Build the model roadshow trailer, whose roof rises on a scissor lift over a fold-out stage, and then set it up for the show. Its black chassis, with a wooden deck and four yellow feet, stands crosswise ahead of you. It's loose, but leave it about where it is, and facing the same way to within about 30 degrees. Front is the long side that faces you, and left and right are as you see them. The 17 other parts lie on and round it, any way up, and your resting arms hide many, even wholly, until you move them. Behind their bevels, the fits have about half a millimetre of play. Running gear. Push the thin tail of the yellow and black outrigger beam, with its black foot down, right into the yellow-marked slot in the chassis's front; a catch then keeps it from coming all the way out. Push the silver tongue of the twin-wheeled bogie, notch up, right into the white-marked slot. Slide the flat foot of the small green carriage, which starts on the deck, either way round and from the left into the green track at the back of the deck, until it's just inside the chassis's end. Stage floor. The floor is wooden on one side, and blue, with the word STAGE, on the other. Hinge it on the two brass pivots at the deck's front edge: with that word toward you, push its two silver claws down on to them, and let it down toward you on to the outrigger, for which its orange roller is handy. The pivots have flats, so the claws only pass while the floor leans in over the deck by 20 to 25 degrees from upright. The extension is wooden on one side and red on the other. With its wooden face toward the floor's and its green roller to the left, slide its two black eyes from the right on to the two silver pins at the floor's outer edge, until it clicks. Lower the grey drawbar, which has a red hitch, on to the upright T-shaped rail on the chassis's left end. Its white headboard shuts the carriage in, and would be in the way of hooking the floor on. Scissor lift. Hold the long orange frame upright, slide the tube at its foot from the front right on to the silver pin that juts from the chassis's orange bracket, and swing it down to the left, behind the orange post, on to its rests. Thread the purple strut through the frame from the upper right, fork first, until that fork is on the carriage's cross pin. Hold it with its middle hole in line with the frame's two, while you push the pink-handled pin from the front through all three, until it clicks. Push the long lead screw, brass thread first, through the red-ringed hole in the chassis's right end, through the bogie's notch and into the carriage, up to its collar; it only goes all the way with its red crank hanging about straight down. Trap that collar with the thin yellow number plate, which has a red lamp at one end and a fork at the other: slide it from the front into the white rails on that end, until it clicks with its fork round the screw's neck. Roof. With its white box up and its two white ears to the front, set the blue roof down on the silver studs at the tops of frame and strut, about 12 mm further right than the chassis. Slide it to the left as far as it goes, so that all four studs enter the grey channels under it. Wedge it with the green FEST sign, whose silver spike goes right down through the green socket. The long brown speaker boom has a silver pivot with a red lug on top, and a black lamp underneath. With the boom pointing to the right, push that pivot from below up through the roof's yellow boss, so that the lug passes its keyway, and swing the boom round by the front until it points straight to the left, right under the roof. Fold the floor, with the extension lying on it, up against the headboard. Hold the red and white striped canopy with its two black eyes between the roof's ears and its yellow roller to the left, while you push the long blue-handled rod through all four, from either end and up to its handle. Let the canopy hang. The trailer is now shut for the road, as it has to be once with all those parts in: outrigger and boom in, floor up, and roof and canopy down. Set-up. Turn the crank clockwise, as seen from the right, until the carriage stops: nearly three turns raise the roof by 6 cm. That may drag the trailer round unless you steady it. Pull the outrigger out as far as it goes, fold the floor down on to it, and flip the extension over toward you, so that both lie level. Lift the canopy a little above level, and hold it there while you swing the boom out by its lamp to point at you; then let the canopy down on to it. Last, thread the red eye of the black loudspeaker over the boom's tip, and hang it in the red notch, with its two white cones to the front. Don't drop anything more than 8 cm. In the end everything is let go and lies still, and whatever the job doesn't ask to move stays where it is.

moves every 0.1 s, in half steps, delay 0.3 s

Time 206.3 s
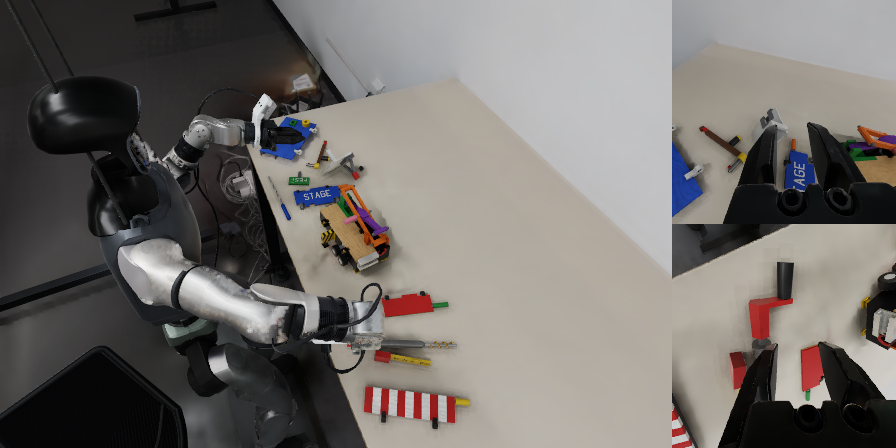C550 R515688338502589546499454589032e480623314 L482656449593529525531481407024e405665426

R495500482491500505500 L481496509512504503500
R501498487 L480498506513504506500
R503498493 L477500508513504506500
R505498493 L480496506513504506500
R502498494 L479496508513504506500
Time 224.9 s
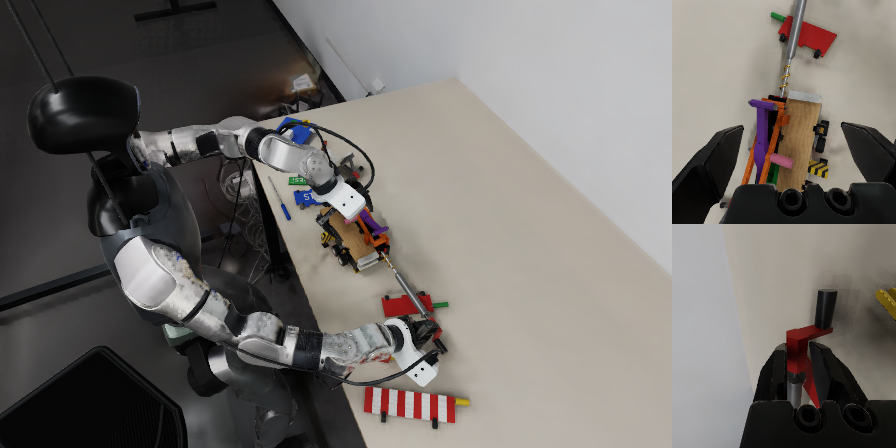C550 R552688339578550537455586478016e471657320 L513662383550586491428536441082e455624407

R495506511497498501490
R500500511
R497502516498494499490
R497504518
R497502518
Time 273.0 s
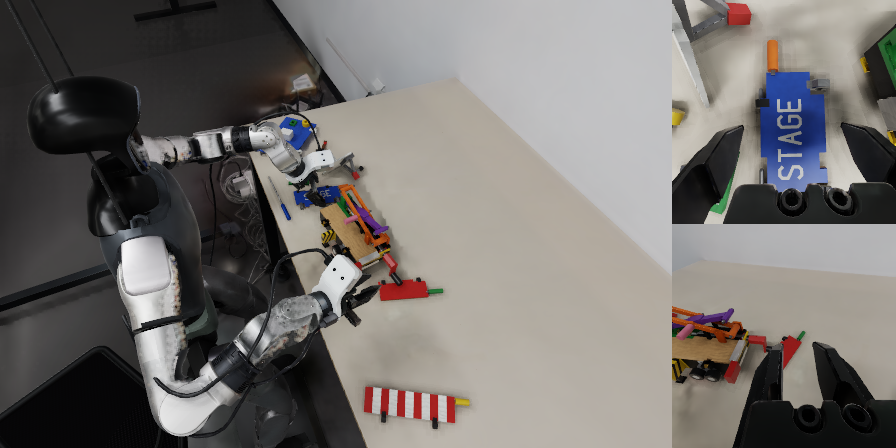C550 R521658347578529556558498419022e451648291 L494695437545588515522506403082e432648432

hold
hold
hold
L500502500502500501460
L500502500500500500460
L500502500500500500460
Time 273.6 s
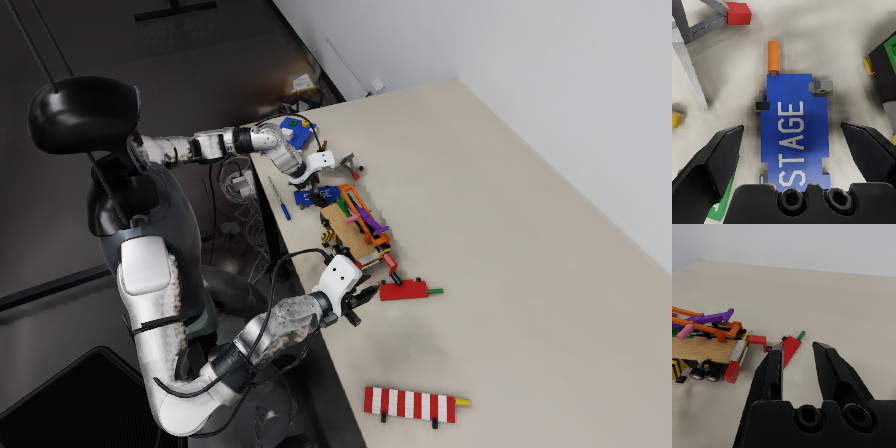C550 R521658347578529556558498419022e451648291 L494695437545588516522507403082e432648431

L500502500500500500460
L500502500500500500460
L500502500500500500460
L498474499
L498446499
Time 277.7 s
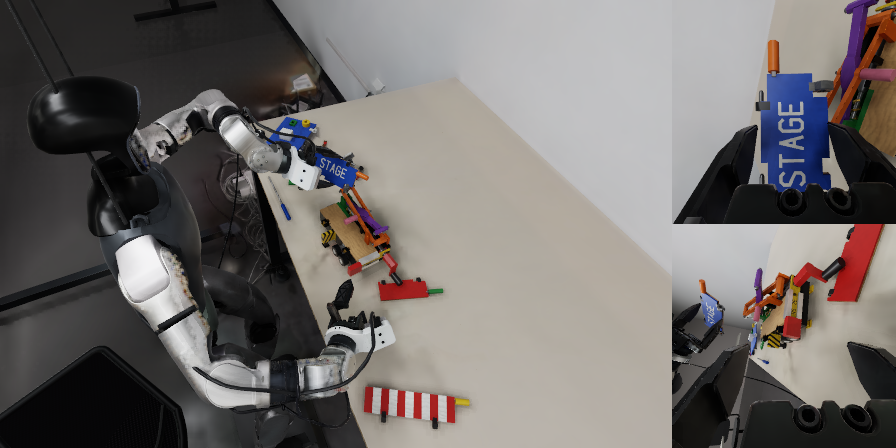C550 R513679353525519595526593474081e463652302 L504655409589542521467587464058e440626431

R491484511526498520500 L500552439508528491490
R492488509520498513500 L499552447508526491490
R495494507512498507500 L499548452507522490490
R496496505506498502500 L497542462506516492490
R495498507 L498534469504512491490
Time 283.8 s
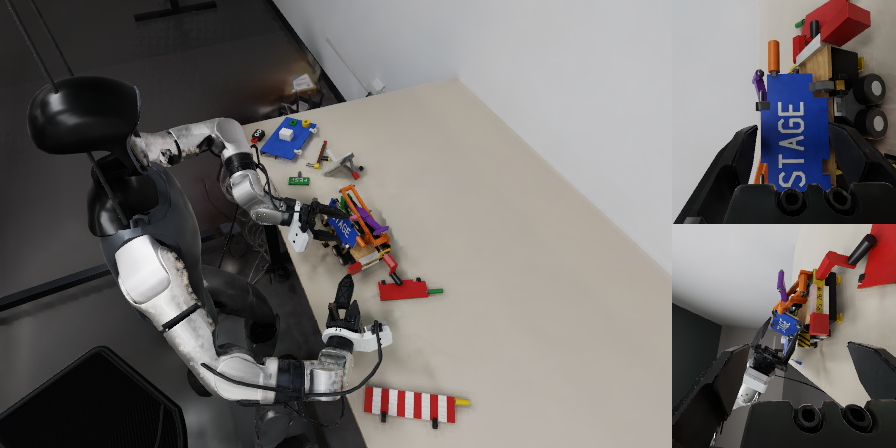C550 R511676355523506597515598490081e465653304 L507676394595533499468593483058e444638425

hold
L497502497
L497500497
L497500497
hold
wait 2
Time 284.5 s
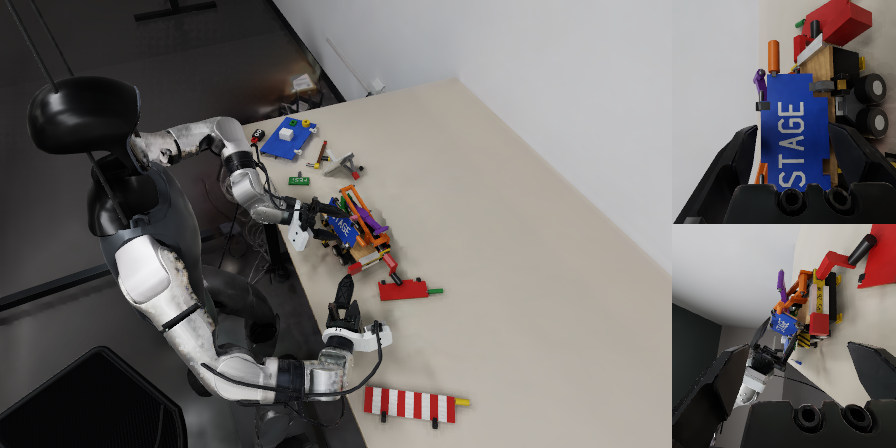C550 R511676355523506597515598490081e465653304 L507677393594533499467593482058e444638425

hold
L501502498499502497490
L499506497
L496510498
L495516502
L494520499
L492526499
L489532500
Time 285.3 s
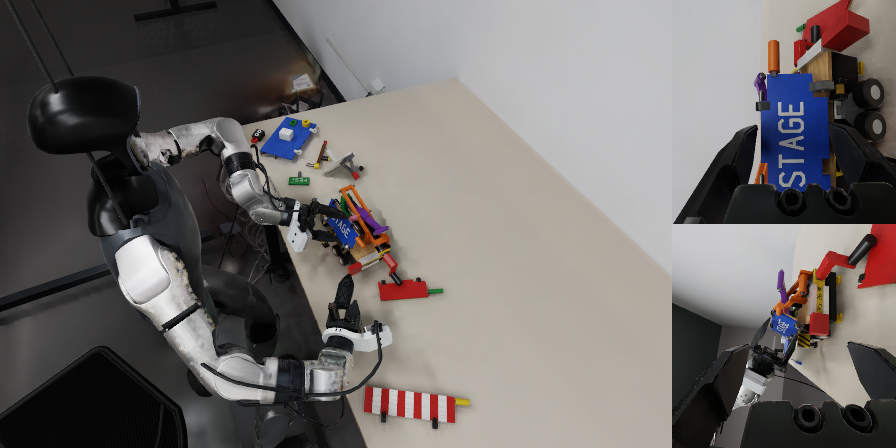C550 R511676355523506597515598490081e465653304 L507677393595531498469593482058e444639425

L487532499500500509490
L487532499500500511490
L487532499500500511490
L487532499500500511490
L487532499499500513490
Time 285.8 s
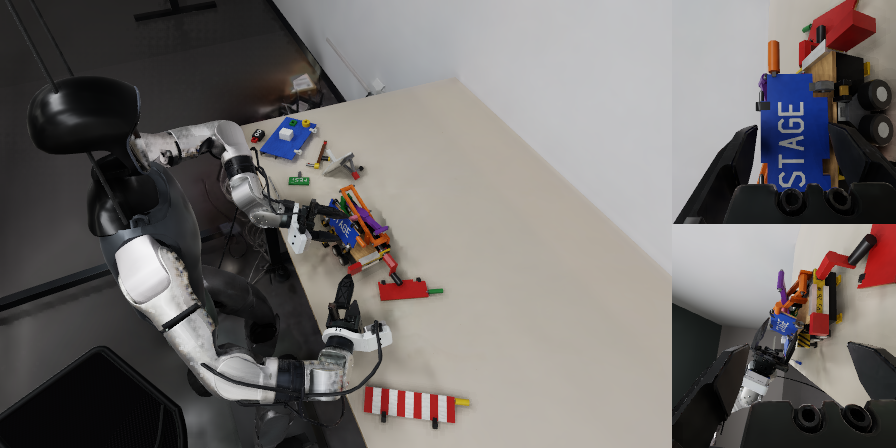C550 R511676355523506597515598490081e465653304 L507676393596527498473595483058e444640425

L487532499499500513490
L487532499499502513490
L487532499499502513490
L486532498499502513490
L487532499499500513490
L487532499499500513490
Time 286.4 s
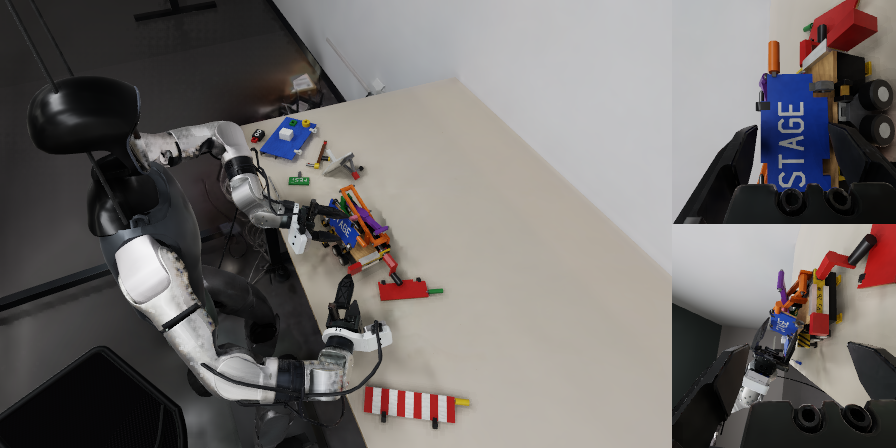C550 R511676355523506597515598490081e465653304 L507676393597526499474595483058e444640425

L487532499499500513490
L487528499499500513490
L487528499499500513490
L487528499499500513490
L487528499499500513490
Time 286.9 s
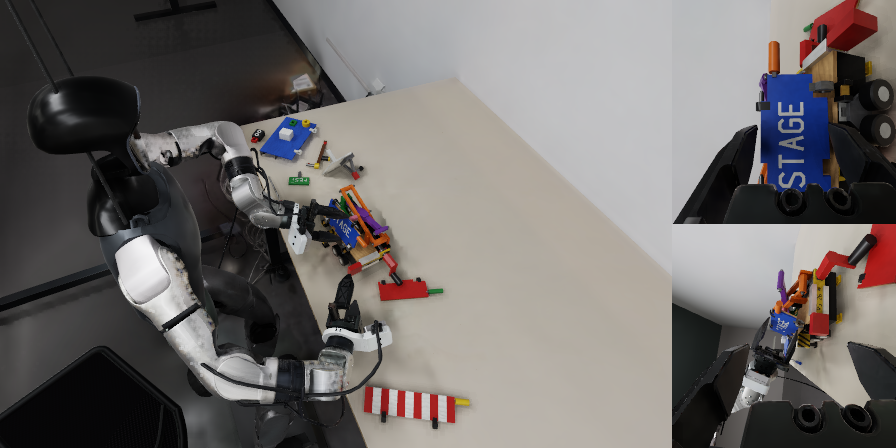C550 R511676355523506597515598490081e465653304 L507676393596526498474595483058e444639425

L487528499499500513490
L491518500499502513490
L494510504498504514490
L496500505497504512490
L501490507499502508490
L501490507
L502492505
L503490503
L505490504
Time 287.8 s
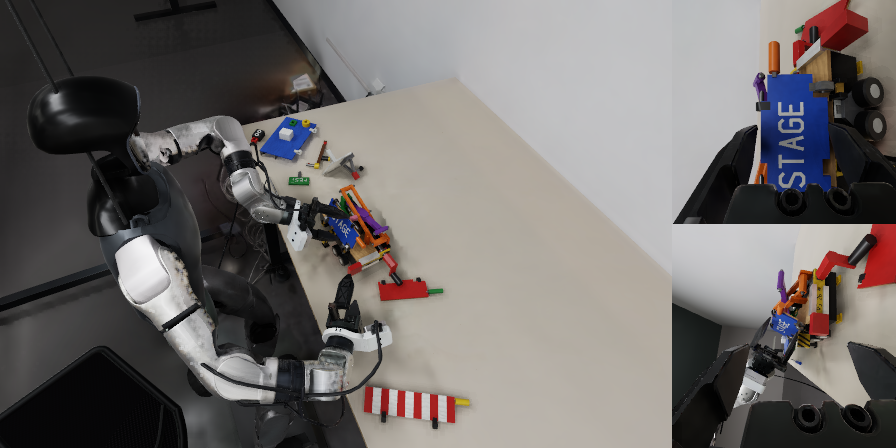C550 R511676355523506597515598490081e465653304 L507677393594534496465592482058e444637426

L505490504
L505490504
L503492503
L504492502
L502494501
hold
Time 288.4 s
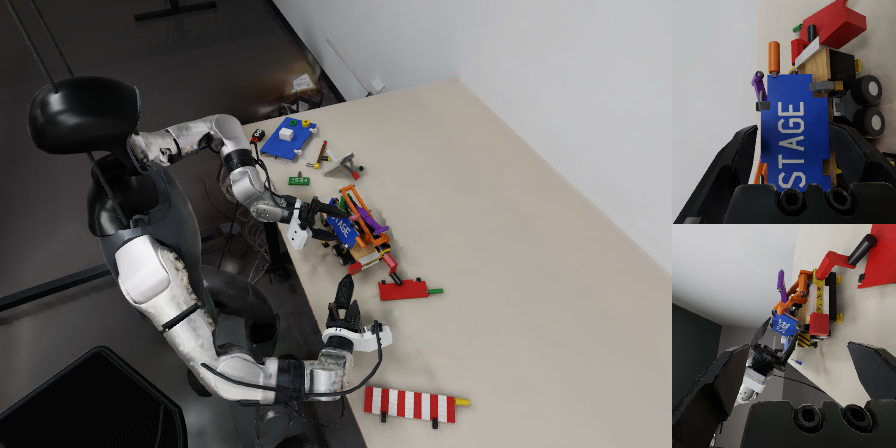C550 R511676355523506597515598490081e465653304 L507677394594534496466592482058e444637426

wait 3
L498506499
L496510498
L494514498
L495516496
L495518496
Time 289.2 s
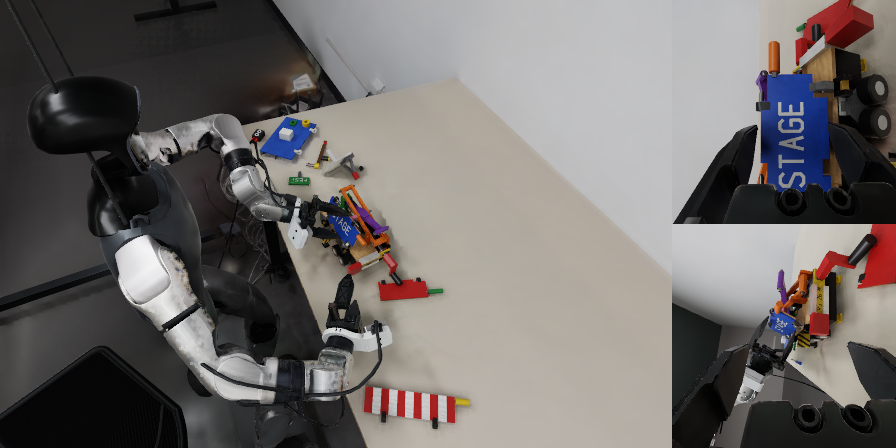C550 R511676355523506597515598490081e465653304 L507676394594533496467593482058e444637426

L495520496
L496514498
L494516498
L493520495
L493520495
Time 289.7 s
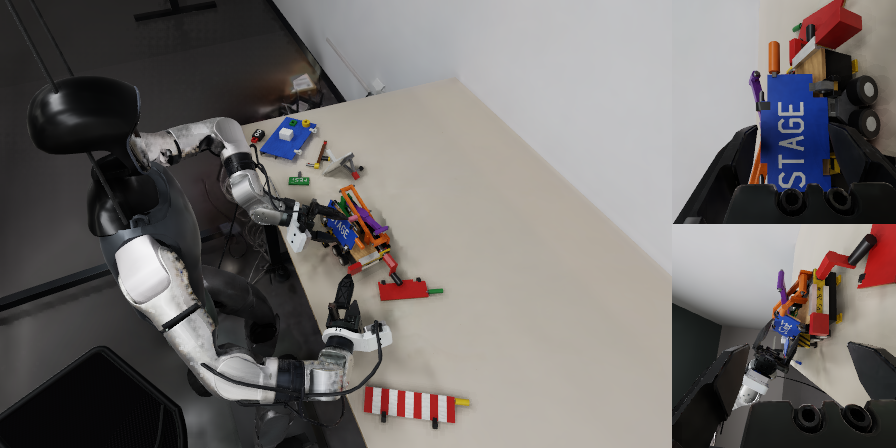C550 R511676355523506597515598490081e465653304 L506678393595532496468593482058e444639426

L493520495
L493520495
L493520497
L495518496
L495518496
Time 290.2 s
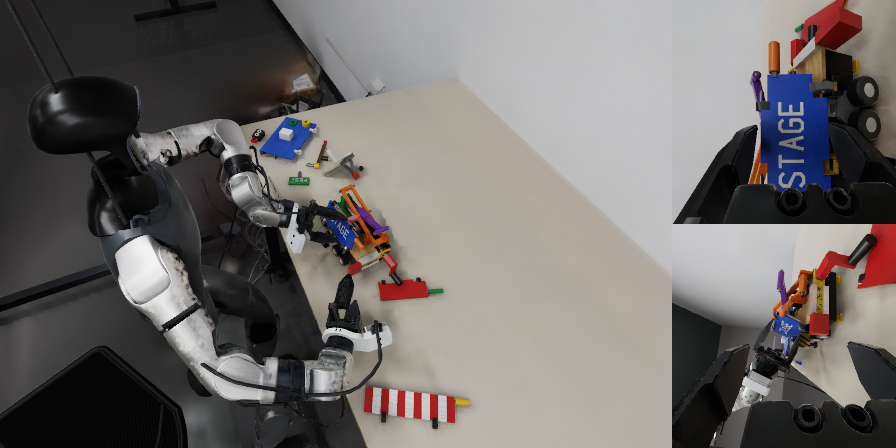C550 R511676355523506597515598490081e465653304 L506678393595530497470594482058e444639426

L495518496
L495518496
L494518498
L495518496
L495518496
L495518496
L493518495
L494518498
L498510499
L500502500
L504494500
L507484503
L505486504
L503492503
hold
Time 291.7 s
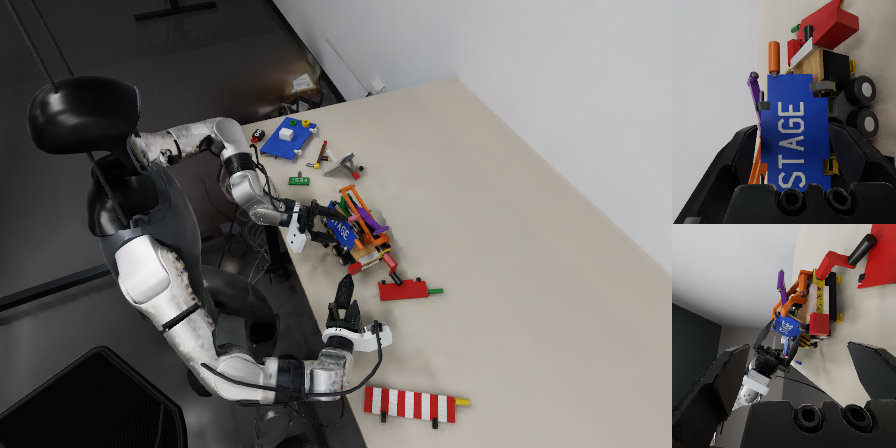C550 R511676355523506597515598490081e465653304 L507678393594533496466593482058e444638426

hold
hold
L499502497498498499490
hold
hold
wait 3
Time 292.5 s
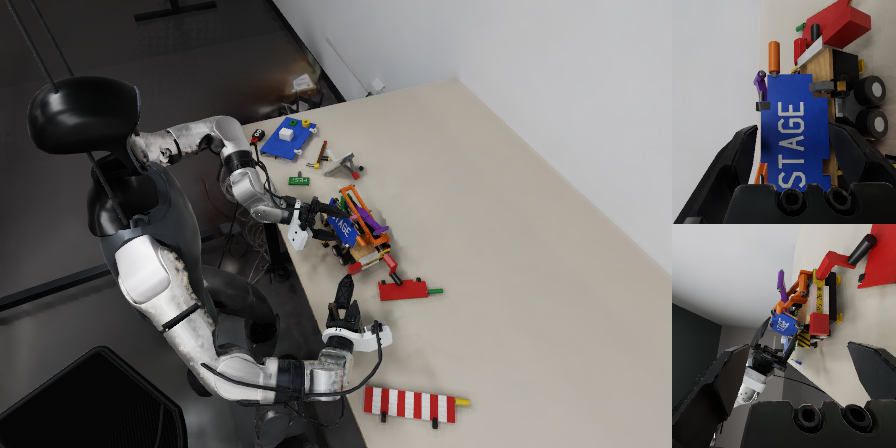C550 R511676355523506597515598490081e465653304 L507677393595532497468593482058e444638426

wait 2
L498504499
L498506499
L496510498
L497512497
L495512496
L495514496
L492518494
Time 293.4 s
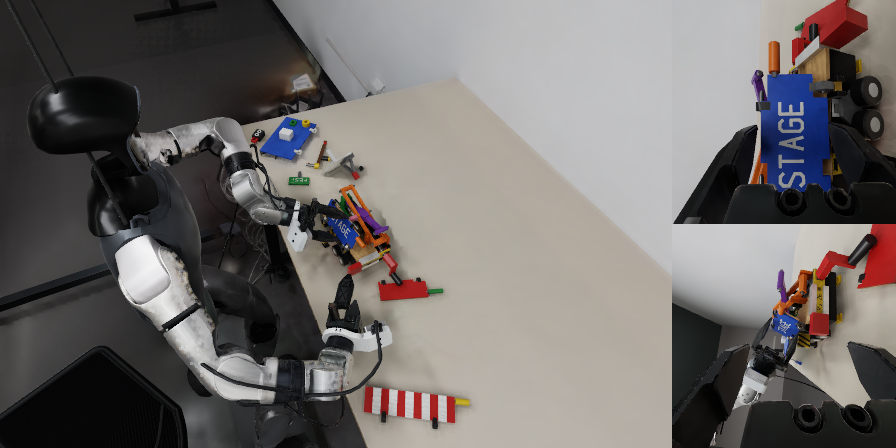C550 R511676355523506597515598490081e465653304 L507678393595532498468593481058e444639426

L492522494
L493522495
L493520495502504505490
L493520495501504507490
L493520495501502507490
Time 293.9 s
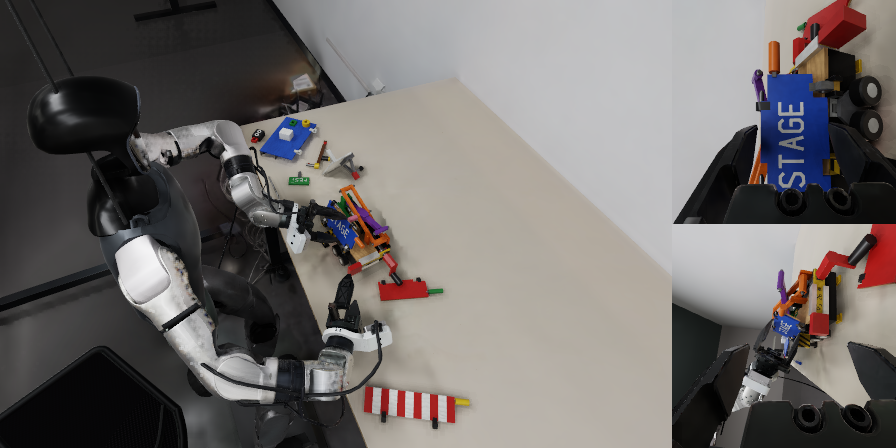C550 R511676355523506597515598490081e465653304 L506678393596529498471594481058e443640426

L493520495501502507490
L493520497501502507490
L493520497500502509490
L493520495500502509490
L493520495500502509490
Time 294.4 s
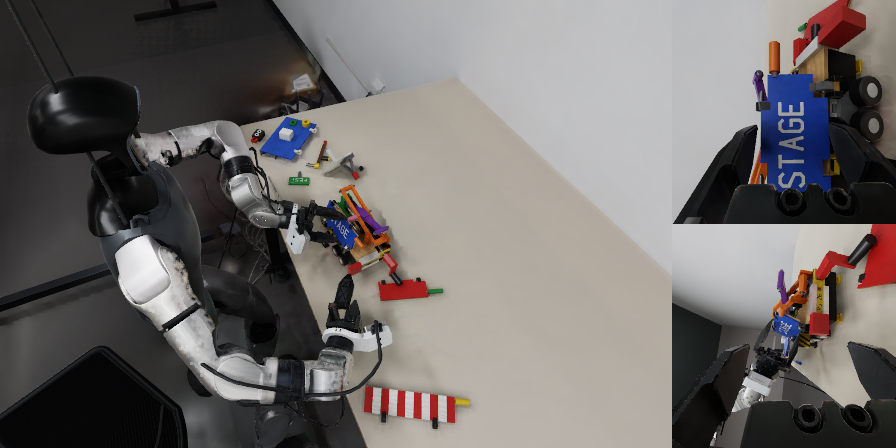C550 R511676355523506597515598490081e465653304 L506678393596528498472594482058e444640426

L493520497500502509490
L493520497500502509490
L493520495500502509490
L493520495500502509490
L496512498500502509490
L500502500500502509490
L503494499500502509490
L506486501
L506488502
L502492501
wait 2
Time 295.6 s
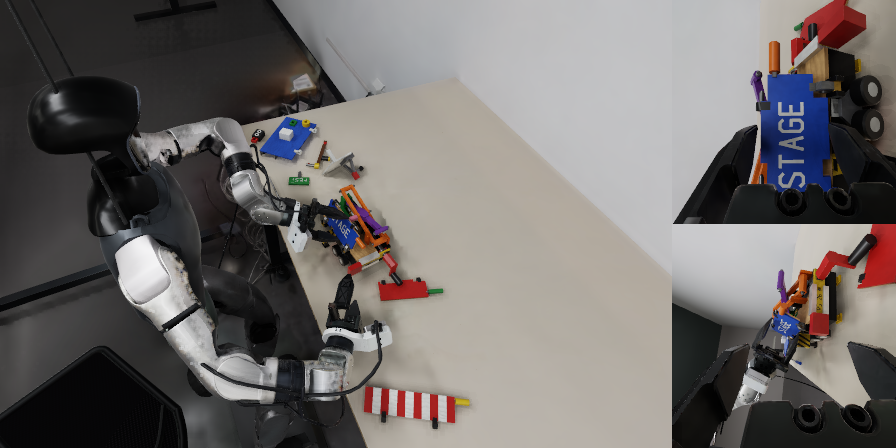C550 R511676355523506597515598490081e465653304 L507677393595532497468593482058e444638426

hold
hold
L501498503501502498490
hold
hold
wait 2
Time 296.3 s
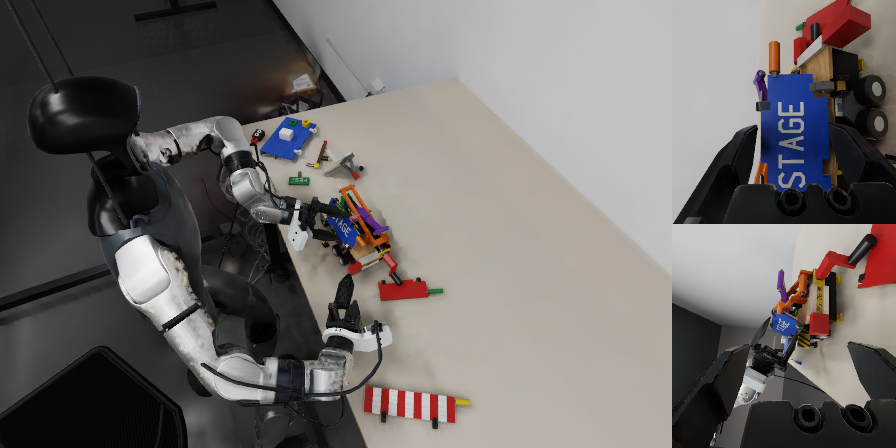C550 R511676355523506597515598490081e465653304 L507677394595532497468593482058e444638426

hold
L500504500499500497490
L498508499
L497510501
L496512498
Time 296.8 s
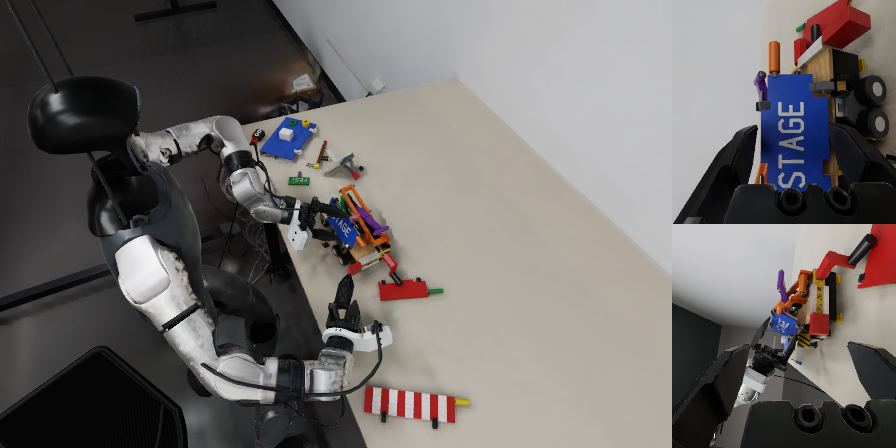C550 R511676355523506597515598490081e465653304 L507677394595531496468593482058e444638426

L494514498
L493516497
L491522496
L489526495
L489526495499500506490
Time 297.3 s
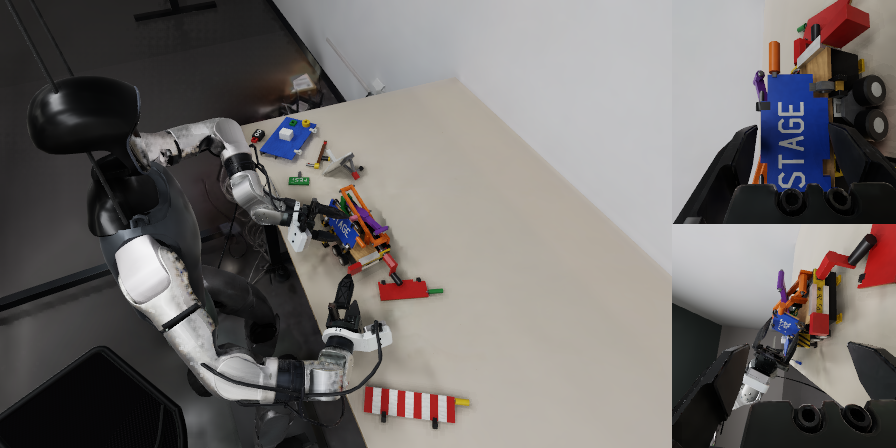C550 R511676355523506597515598490081e465653304 L507677393596528497472594482058e443639426

L488526493499500508490
L490526493499500508490
L489526495498500510490
L489526495498502510490
L489526495498502510490
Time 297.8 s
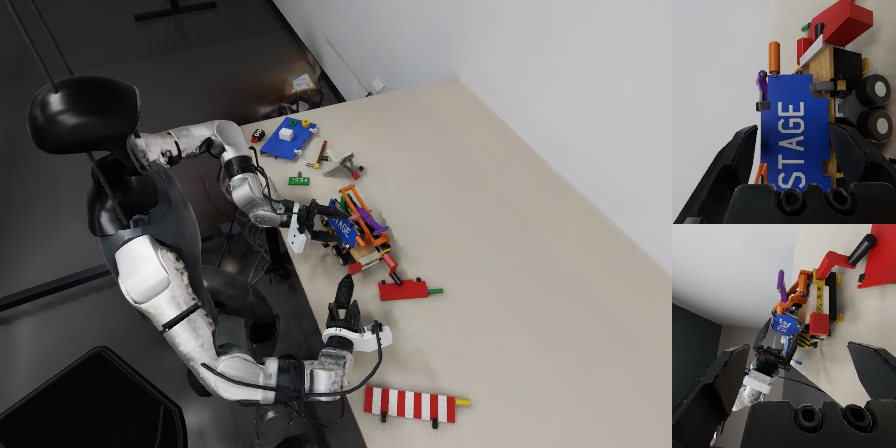C550 R511676355523506597515598490081e465653304 L507677394597526497474595483058e443640426

L488526493498502510490
L488526493497502512490
L490526493497500512490
L490526493497502512490
L489526495497500512490
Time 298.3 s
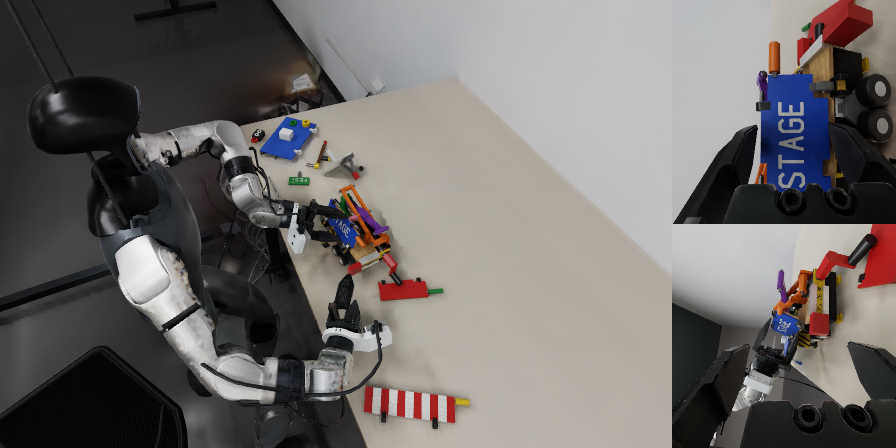C550 R511676355523506597515598490081e465653304 L507677393597525497474595483058e443640426

L490524493497502512490
L490524493497500512490
L493516495497502512490
L496506500497502512490
L500498500497502512490
L503490503497500507490
L501490503
L501494503
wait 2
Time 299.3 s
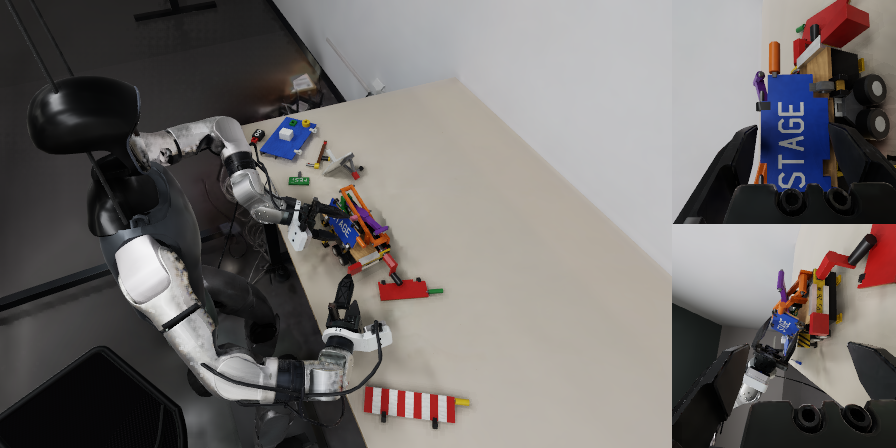C550 R511676355523506597515598490081e465653304 L507676394595531496469594483058e444638426

hold
L496498498
L495498496
L495498496
hold
hold
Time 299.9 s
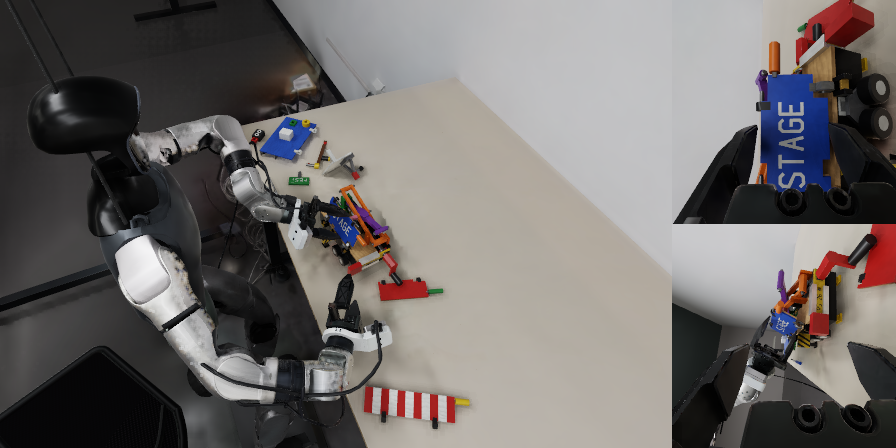C550 R511676355523506597515598490081e465653304 L507676394595531496468593482058e443637426

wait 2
L499504497
L497508497
L497512497
L496514498
L496516500
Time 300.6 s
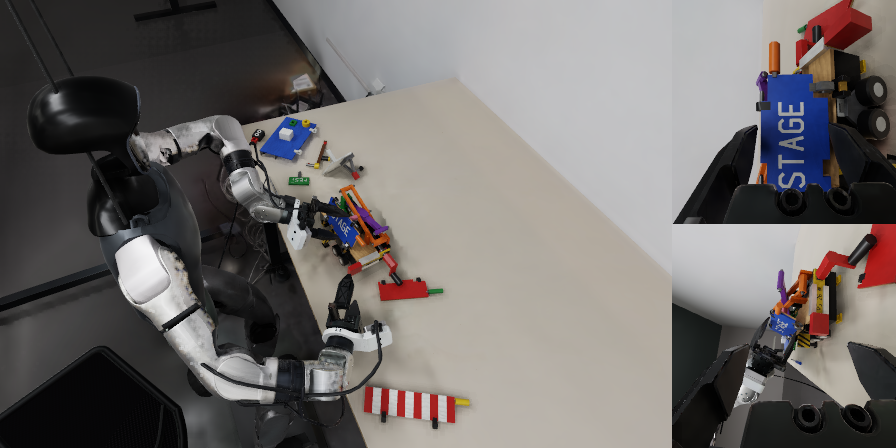C550 R511676355523506597515598490081e465653304 L507676393595531496469593482058e444638426

L494522499
L492528499
L490532498
L488532497499500508490
L488532497500502511490
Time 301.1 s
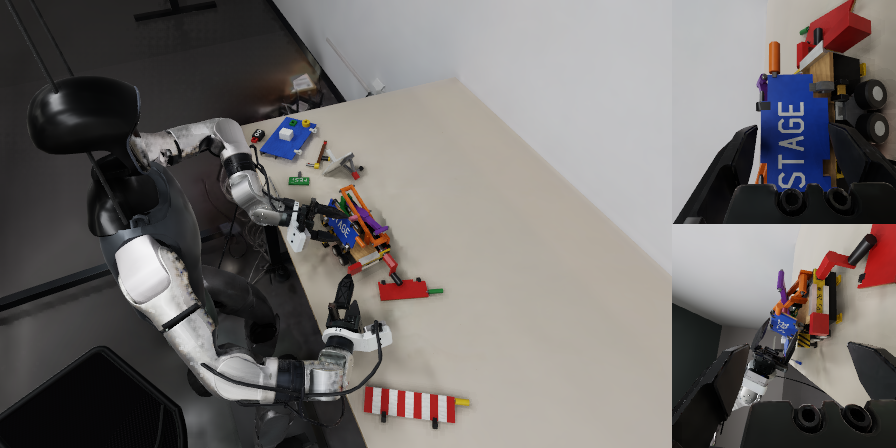C550 R511676355523506597515598490081e465653304 L507676393596527496473594482058e444639426

L488532497499502513490
L487532499499502513490
L487532499499500513490
L487532499499500513490
L487532499499500513490
